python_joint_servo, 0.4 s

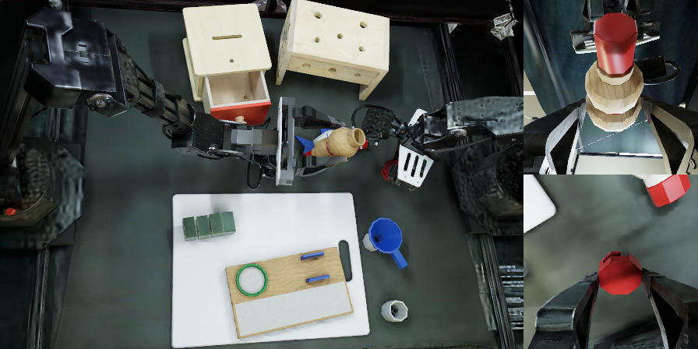R joints -9 -10 48 0 49 17, 35 -226 57, 0 2 -100, 90 -43 -1, 42. L joints 11 24 35 -164 66 -8, 40 -73 172, -8 -99 10, 100 -8 1, 52. Camera -252 200 863, 32 -18 -93, -6 -98 17
right.servo_j([-0.161, -0.168, 0.838, 0.005, 0.864, 0.291])
right.gripper.move(0.042)
left.servo_j([0.195, 0.424, 0.605, -2.855, 1.145, -0.132])
left.gripper.move(0.052)

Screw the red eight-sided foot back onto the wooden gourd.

right.servo_j([-0.182, -0.327, 0.756, 0.004, 0.935, 0.354])
right.gripper.move(0.030)
left.gripper.move(0.039)
